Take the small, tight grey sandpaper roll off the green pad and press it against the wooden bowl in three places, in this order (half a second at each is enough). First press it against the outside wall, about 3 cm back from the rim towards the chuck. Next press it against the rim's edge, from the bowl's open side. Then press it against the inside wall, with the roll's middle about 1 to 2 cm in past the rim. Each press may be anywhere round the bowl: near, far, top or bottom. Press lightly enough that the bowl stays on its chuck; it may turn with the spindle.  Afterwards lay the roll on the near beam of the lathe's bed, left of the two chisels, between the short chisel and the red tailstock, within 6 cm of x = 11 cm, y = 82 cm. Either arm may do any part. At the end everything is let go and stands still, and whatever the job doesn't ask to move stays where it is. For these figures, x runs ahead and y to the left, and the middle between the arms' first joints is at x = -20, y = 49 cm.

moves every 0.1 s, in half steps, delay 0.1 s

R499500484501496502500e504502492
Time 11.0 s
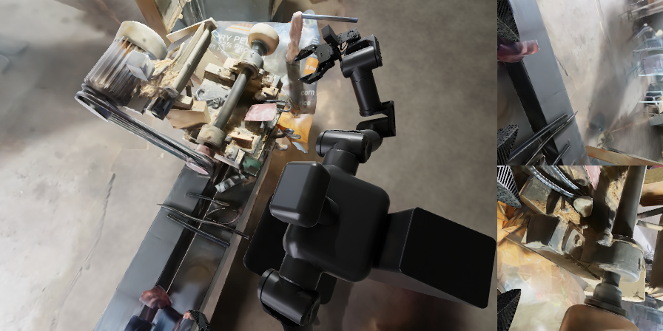C572 R540726423420559494493500600095e617724356 L436726199444560557573503568095e530736169

R497500442504484502500e519504468
R499500387509472503500e537506437
R502498339512462504500e550502406
R508494304512456504500e558490386
R511488287514454503500e559476376
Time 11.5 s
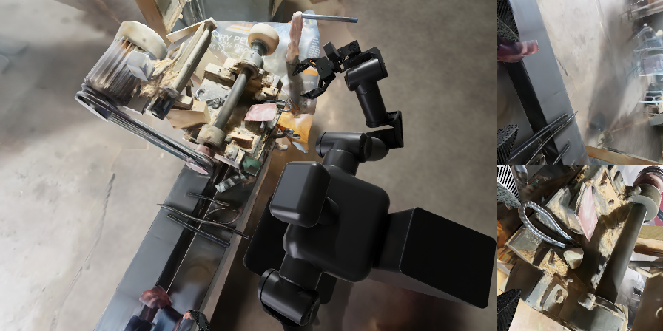C572 R538723396420556479469492595095e623724344 L436726199444560557573503568095e530736169

R512486289511456502500e553464375
R510486307507460500500e542456387
R508488347504470499500e531458409
R505494407502482499500e517470443
R504500463e508484476
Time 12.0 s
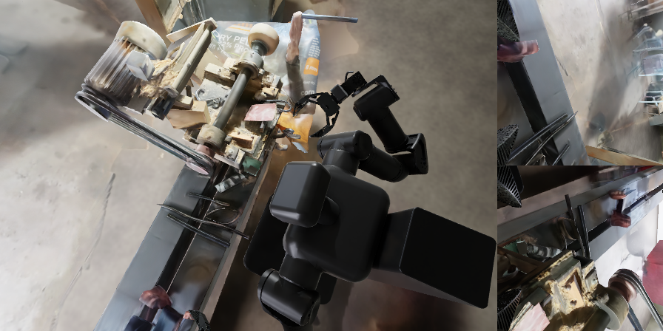C572 R539718350429556457439483577095e633718318 L436726199444560557573503568095e530736169

R502502492
R502500499
hold
hold
hold
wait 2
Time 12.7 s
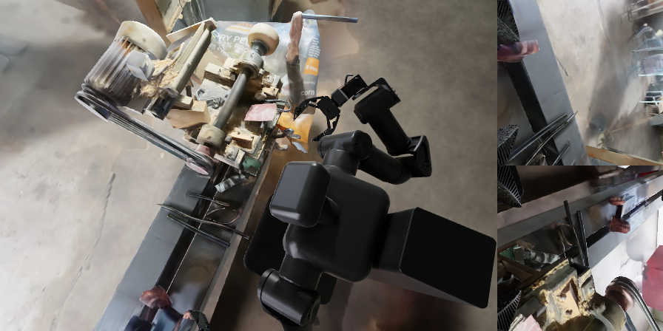C572 R540718348430556455438483576095e634716316 L436726199444560557573503568095e530736169

hold
R497504499e502496499
R491512497499502498500e505490497
R483524492494502499500e509482492
R476536485492502498500e512474489
R470546477487504499500e516466484
R466554467486506500500e518458480
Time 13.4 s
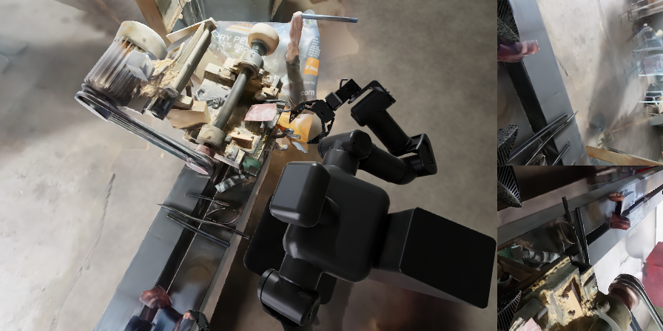C572 R535724347429555456440485578095e636712314 L436726199444560557573503568095e530736169

R466558457483508500500e519452478
R468560445479510502500e519444475
R468558435478512503500e518438473
R471552428474516501500e517434474
R476542425474518501500e514430474
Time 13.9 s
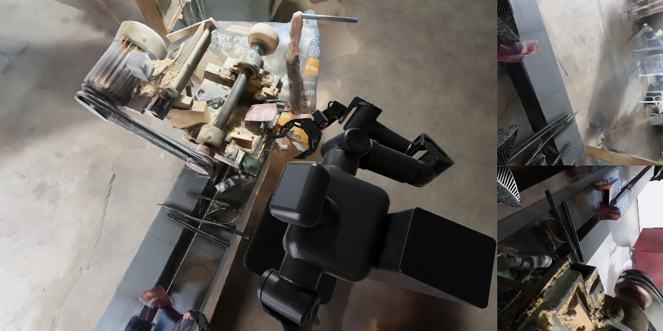C572 R525737336423546457449495586095e640699308 L436726199444560557573503568095e530736169

R479534425474522501500e510426472
R484526429472528502500e506424469
R485514435474530501500e502422470
R491508443474532498500e498424475
R493500454476530497500e495430479
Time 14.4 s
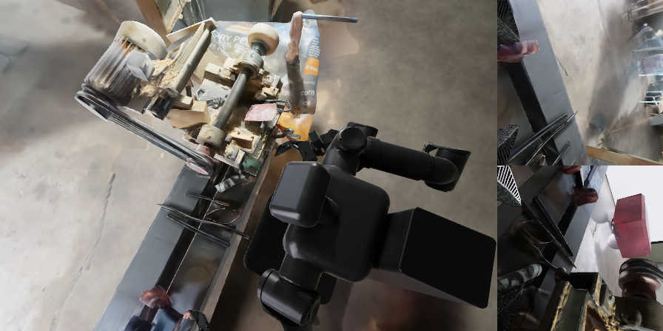C572 R519743321412537469471511595095e642682301 L436726199444560557573503568095e530736169

R496500466478530496500e492438481
R496496476482528498500e492446484
R500496483484524498500e492454488
R502498489488518496500e493466493
R503502493492510496500e494478494
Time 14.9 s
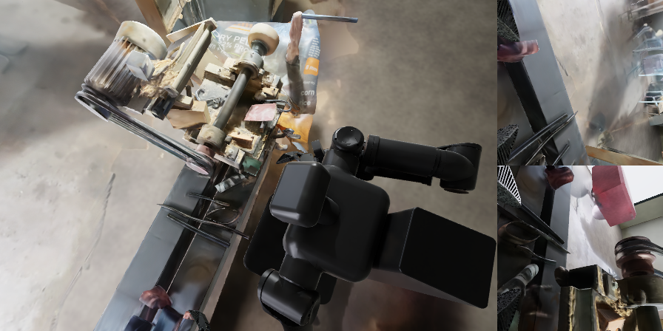C572 R517742315407534486495526596095e640668297 L436726199444560557573503568095e530736169

R501500494e498492497
hold
hold
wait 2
R499506503500502500500e501508502
R496518512503508501500e505522504
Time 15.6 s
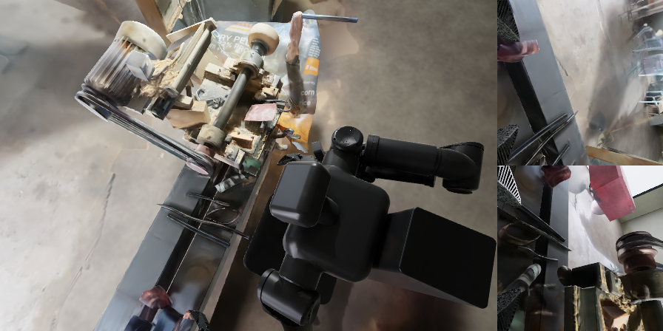C572 R518743315407536488499528596095e640666297 L436726199444560557573503568095e530736169

R490536521503514501500e508546509
R483550528504518502500e513570515
R478564532506522501500e510588522
R474574530506522501500e506600527
R469582526507522500500e501608533
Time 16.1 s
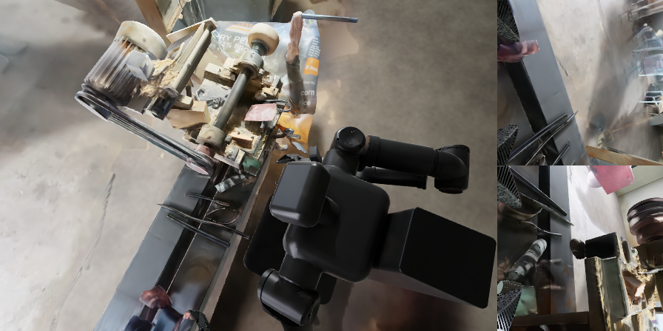C572 R516756323408538506516524596095e641679300 L436726199444560557573503568095e530736169

R465584523509522499500e492614539
R462582516511520498500e486612543
R461578514515516497500e478610546
R461570514516514499500e470602549
R462560516516512499500e466592547
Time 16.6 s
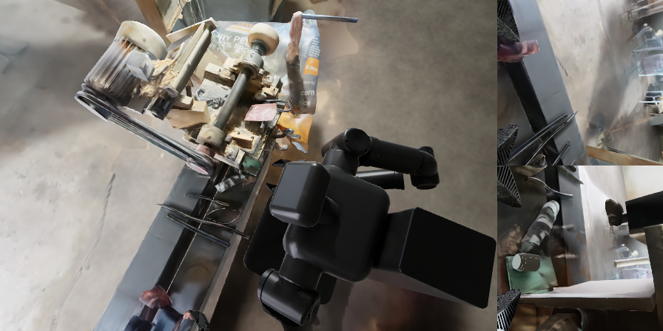C572 R511778329413540529537513592095e639703309 L436726199444560557573503568095e530736169

R466548514518508498500e467578544
R470536513516506499500e468562538
R476524511513504501500e474546532
R481510508508502502500e483530521
R486502505e491514511
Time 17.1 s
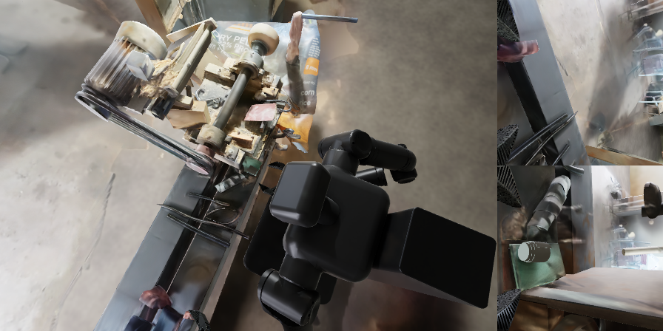C572 R506789333418538542545501589095e632719317 L436726199444560557573503568095e530736169

R491498501
R494498502
R494498502
R494498502
R496498501
hold
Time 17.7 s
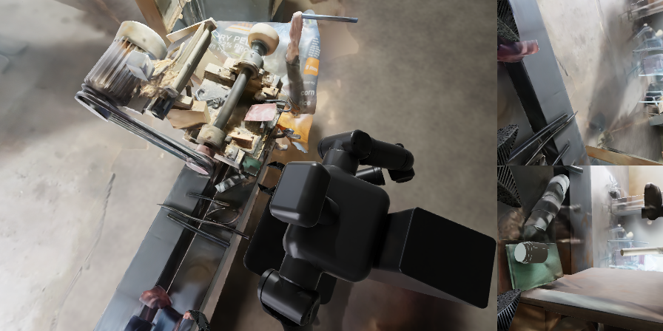C572 R505789333417537542545500589095e631720318 L436726199444560557573503568095e530736169

hold
hold
R494506509500508500460
R490510517500516500460
R487508516500516500460
R486506512500508500465e483522511
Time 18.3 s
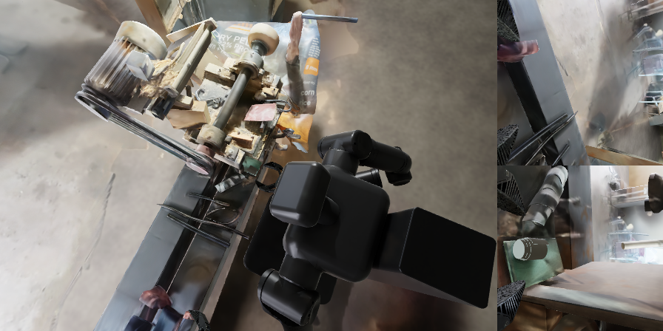C572 R504790335420538547551500586071e629723316 L436726199444560557573503568095e530736169

R485508510500502500482e486520529
R483508507501498502492
R486508507
R487508506
R487506506e490512517
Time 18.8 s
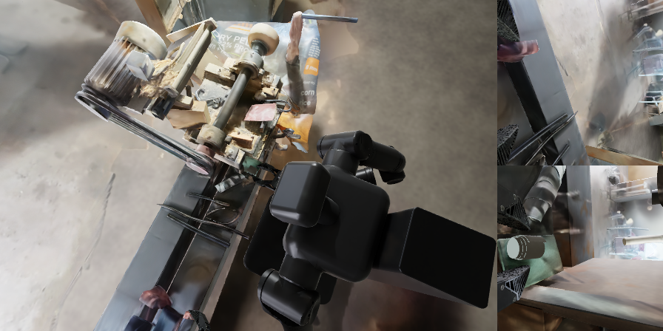C572 R500792337421537549553499585046e626727319 L436726199444560557573503568095e530736169

R490506507e490512521
R492502503500500500460
R497500499500500500460
R500500500500500500463
R500500500500500500474
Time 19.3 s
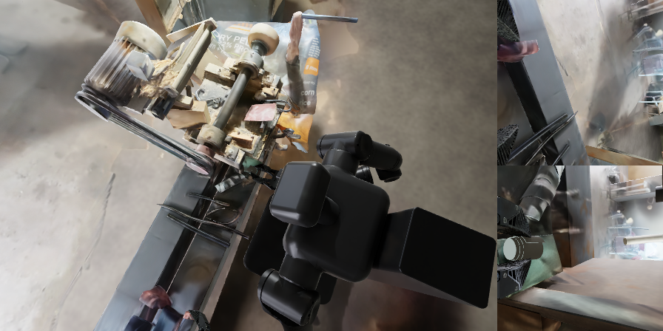C572 R499793338421537549553499585026e625728321 L436726199444560557573503568095e530736169

R500500500500500500475
R500500500500500500475
R501488497500494500490
R503476493500490500490
R509472492499488498490
R510482491499490498490
R509492496
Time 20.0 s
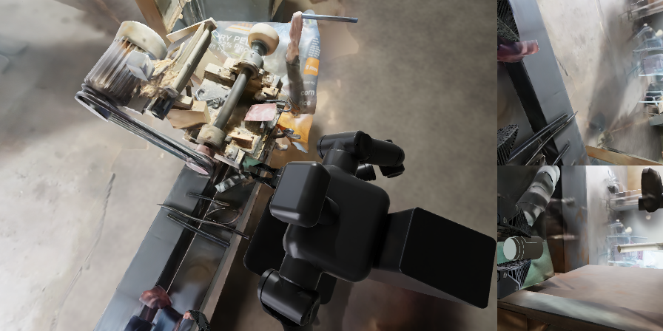C572 R498788337418537544547500588026e627726325 L436726199444560557573503568095e530736169

R508502497
R506504498
R506502498
R506504498
R506504498
hold
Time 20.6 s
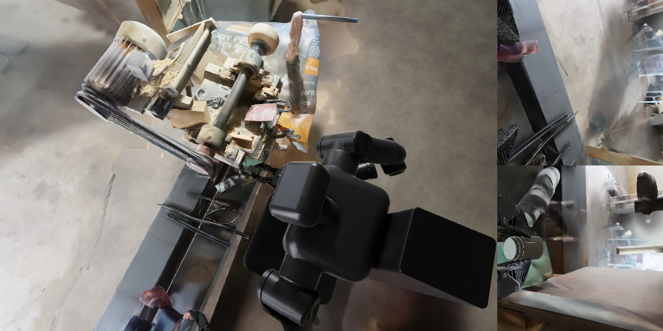C572 R499788337417537543546500589026e628725326 L436726199444560557573503568095e530736169

hold
hold
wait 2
R502498499497500499490e503496498
R509492499494498502490e513484494
R518482498487496506490e524468489
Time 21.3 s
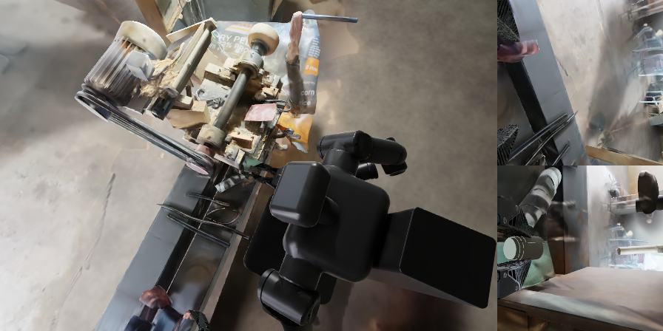C572 R500788336417537542545501589026e629723325 L436726199444560557573503568095e530736169

R531472499481494508490e537450483
R539458500480494509490e543432478
R546442503481492511490e545418477
R550426503482490512490e545404477
R552412506486488515490e541392479
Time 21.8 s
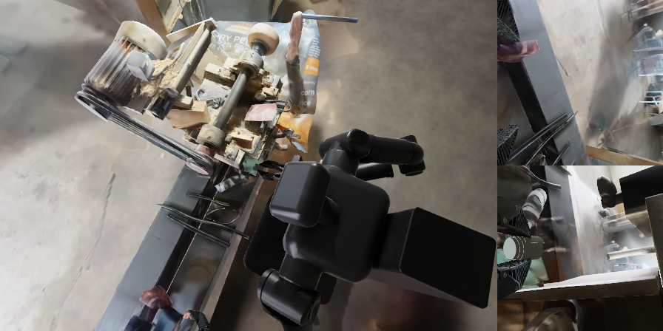C572 R506776335410534529537520591026e637709322 L436726199444560557573503568095e530736169

R551400504488484515490e534386482
R548394499493482514490e525382488
R542390494496480515490e516384492
R535396488497480514490e508392494
R530406484499480510490e501402497
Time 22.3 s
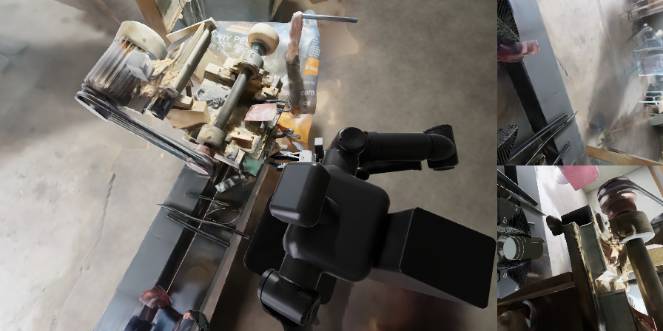C572 R516748334403520510516532593026e644683319 L436726199444560557573503568095e530736169

R524422482500482507490e497416499
R516442484502486506490e496438501
R509466492499492503490e496464501
R503488498e497484499
hold
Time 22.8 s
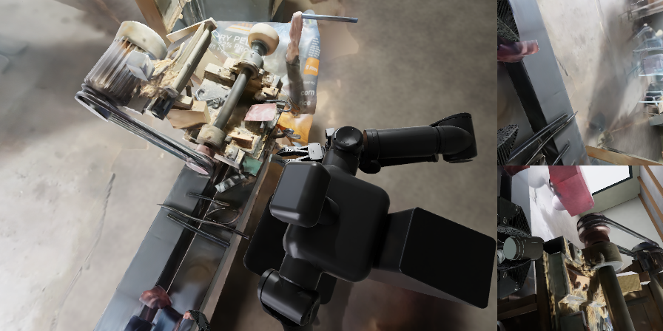C572 R520733331401514497502533595026e644667319 L436726199444560557573503568095e530736169

hold
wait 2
R502498506503500501490e501500497
R509500520506496501490e500504500
R519500543509492503490e501506504
R529494568516490506490e501510509
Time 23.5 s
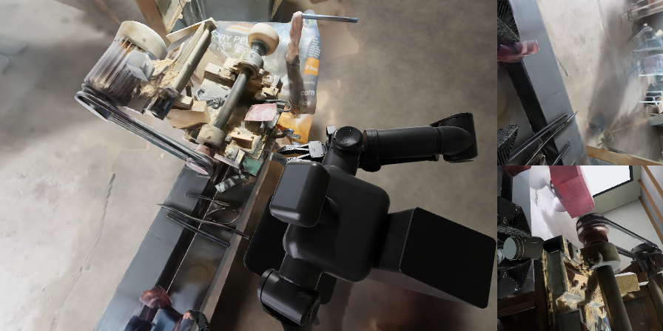C572 R522732333401513495500531595026e644667319 L436726199444560557573503568095e530736169

R532480590523490509490e501514509
R536462606528490510490e501514509
R539440616532490512490e501514509
R543422618536490514490e501512509
R545406610536490514490e502512506
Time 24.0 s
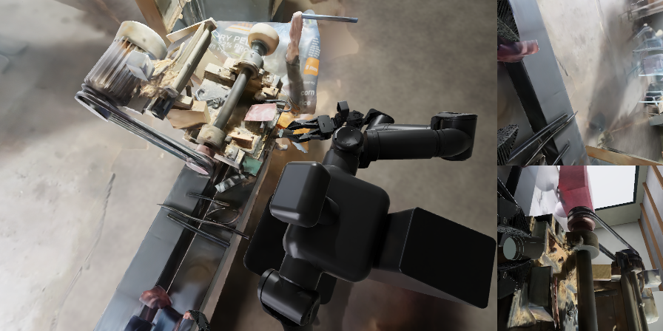C572 R532723356401507487488511599026e644668321 L436726199444560557573503568095e530736169

R544398594536492514490e501508504
R538402574533494514490e501506502
R530420552527496511490e501506502
R518448531517498508490e500506500
R507478514507500503490e500506500
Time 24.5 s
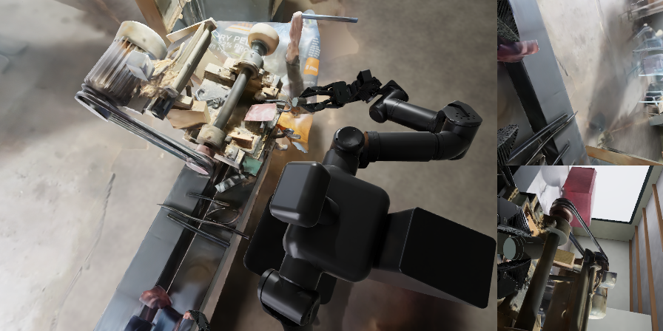C572 R541701375402501482482485597026e644669322 L436726199444560557573503568095e530736169

R501494504
R499496503
R498496501
hold
hold
hold
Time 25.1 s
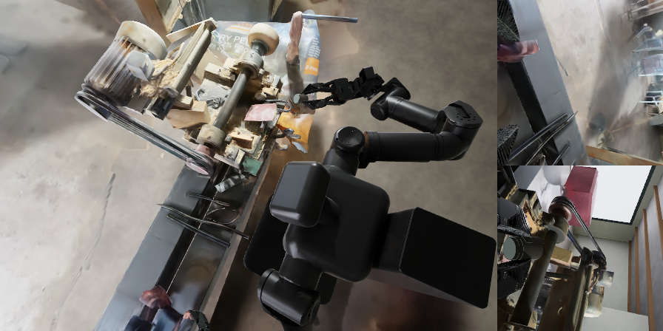C572 R542700376402500482482483597026e644669322 L436726199444560557573503568095e530736169

hold
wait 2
R503504508501500497490e500496507
R511516534501500487490e498482526
R520528569501500473490e491460552
R523532602502500460490e480438578
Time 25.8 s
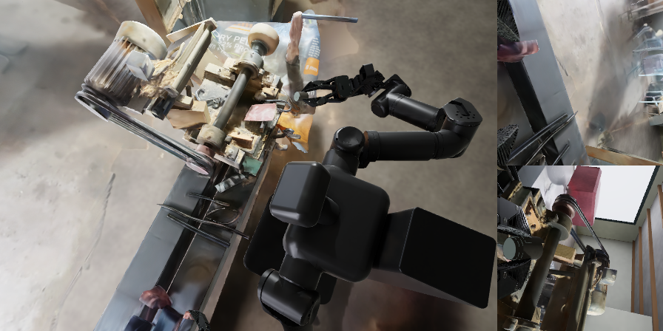C572 R543701381402505482482483597026e643667326 L436726199444560557573503568095e530736169

R520524629504500456490e468428599
R506508648504500456490e452428615
R484492658505502461490e437434622
R455474658505502468490e422446627
R426466649502500477490e412464627
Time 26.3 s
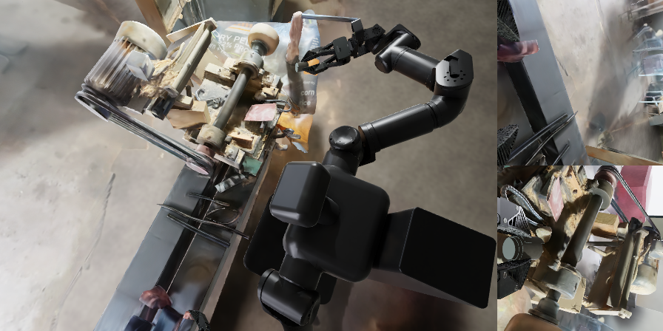C572 R544701417408538486480487597026e633653350 L436726199444560557573503568095e530736169

R406462633497500488490e406486621
R397466615491502497490e407504609
R400474594488504503490e415520591
R412486576486506507490e425530575
R429494560485506510490e438532559
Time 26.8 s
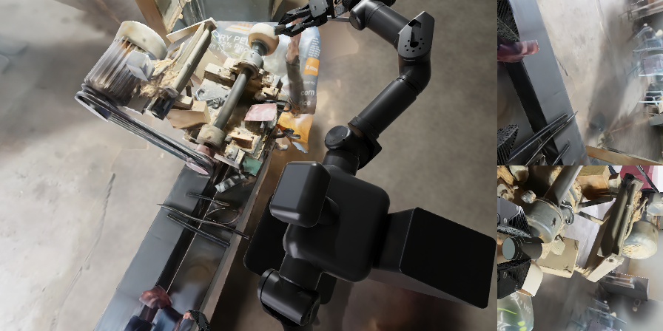C572 R522690447409540487483493598026e613651376 L436726199444560557573503568095e530736169

R451502542487504509490e453530541
R472510523491502504490e471520525
R488510511e488510511
R497510502
R501508502
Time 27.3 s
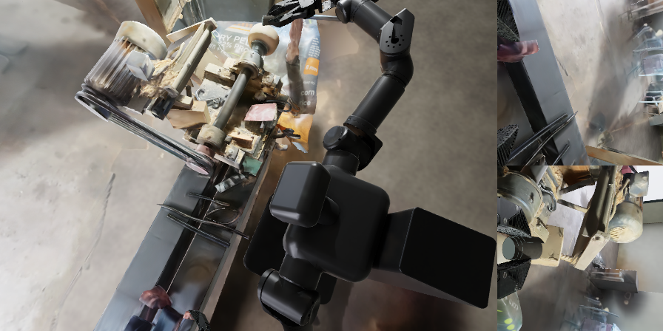C572 R513688455407534487485499599026e604656384 L436726199444560557573503568095e530736169

R500508500
R500508500
R500508500
R500508500
R500504500
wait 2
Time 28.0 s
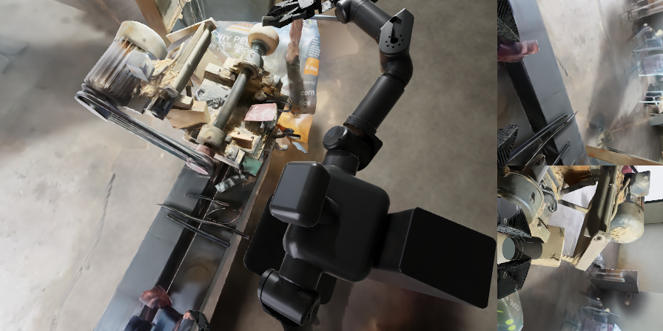C572 R513689454407534486485500599026e604657384 L436726199444560557573503568095e530736169

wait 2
R493508500
R484518501
R477522498
R476522497
R483514497
R491516497
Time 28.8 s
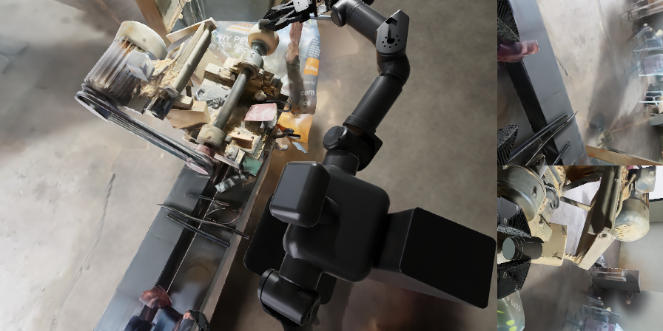C572 R510694455407535487486500599026e603658385 L436726199444560557573503568095e530736169

R498518497
R502516496
R504516495
R506516494
R507514493
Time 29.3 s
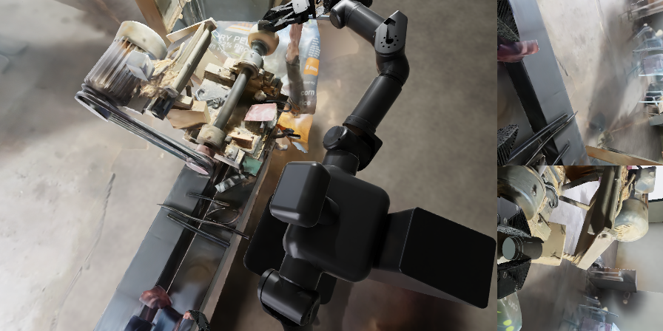C572 R509694455406533487486498599026e603659385 L436726199444560557573503568095e530736169

R508514494
R508516494
R509504499
R511494505
R510494508
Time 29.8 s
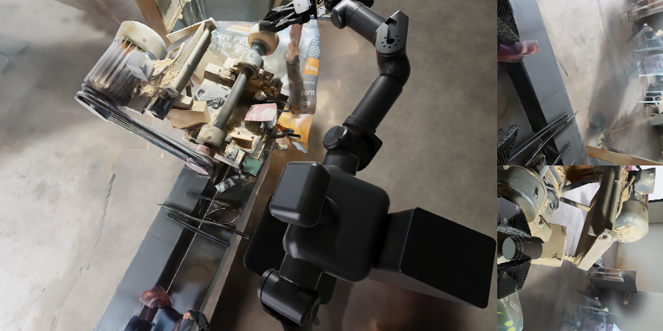C572 R510694455407534486485499599026e603659385 L436726199444560557573503568095e530736169

R507494517
R507498522
R507498529
R507498529
R507498529
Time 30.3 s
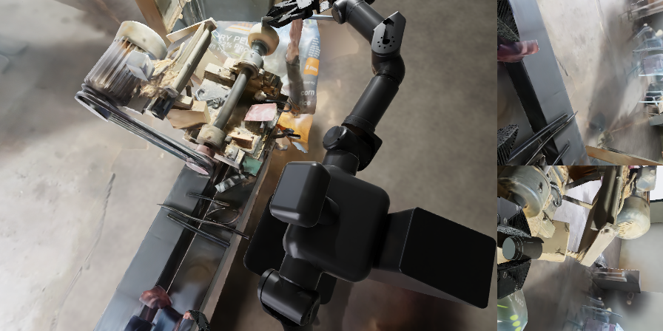C572 R513693460407535486485500599026e600662387 L436726199444560557573503568095e530736169

R506498527
R510506522
R516512516
R519516514
R520518515
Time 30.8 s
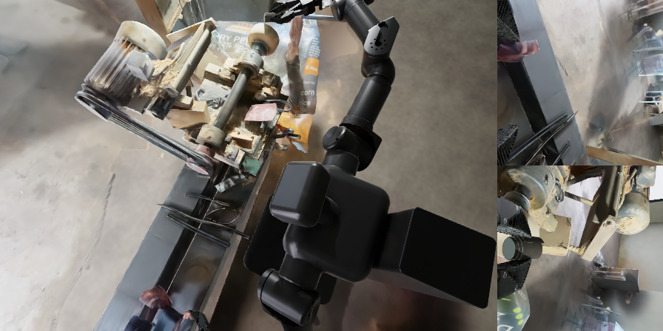C572 R516695465407534486485500599026e596668390 L436726199444560557573503568095e530736169

R512510511
R502514503
R497520495
R493520483
R493508476
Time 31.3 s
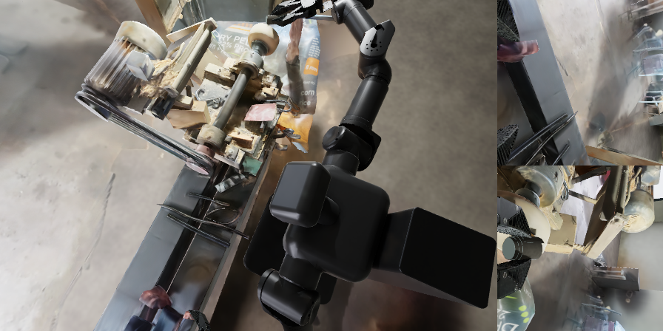C572 R517699466407533487486500599026e595670391 L436726199444560557573503568095e530736169

R499502484
R501500487
R497500488
R495500489
R493500490
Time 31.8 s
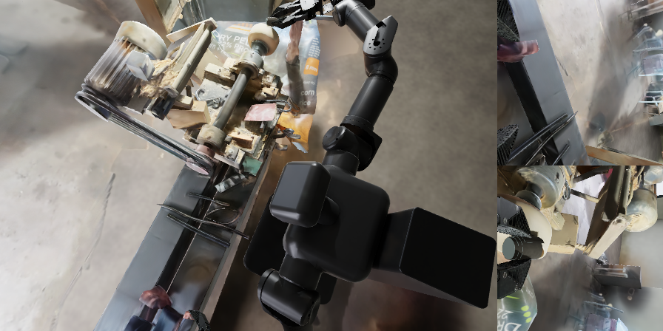C572 R518699465407535488487499599026e598667390 L436726199444560557573503568095e530736169

R493500490
R500504500
R505508511
R502508513
R492510513
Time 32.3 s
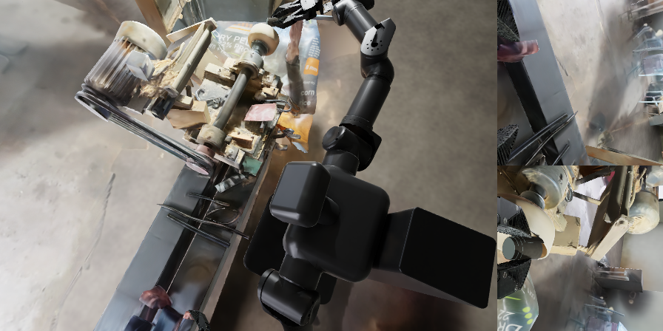C572 R519701466407535486485500599026e596670391 L436726199444560557573503568095e530736169

R487516509
R483520507
R483522507499498503490
R481518508e463546510
R478508510500498507490
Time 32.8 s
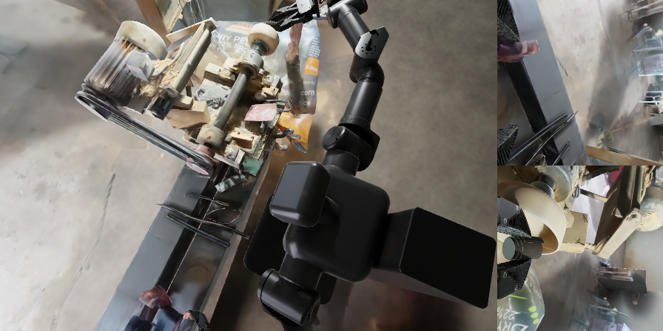C572 R516707468408537486485500599026e591678393 L436726199444560557573503568095e530736169

R481510503499496506490
R473502499498498508490
R474504498500498507490
R482514495502496503490
R478516493501496504490
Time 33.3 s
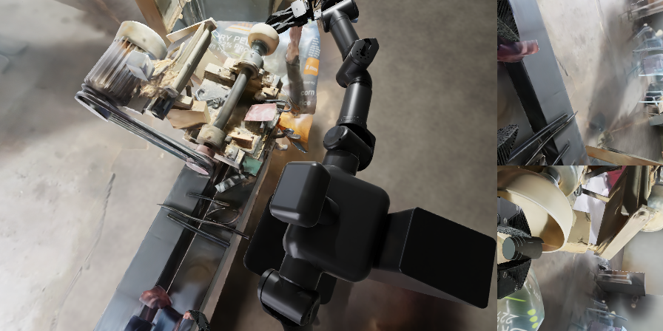C572 R512713468408535484483500598026e584685394 L436726199444560557573503568095e530736169

R482514495
R482514495499496503490
R486514497e466510504
R483498500
R490494492501496502490
